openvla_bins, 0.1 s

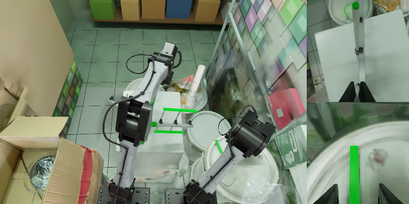R 503 231 962, 73 36 58, 3 84 -55, 40. L 25 -105 900, -8 12 99, 96 29 4, 7. Camera 1839, 1 -54 -84

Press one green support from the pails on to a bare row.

128 128 128 128 128 128 104 124 130 126 120 147 130 0
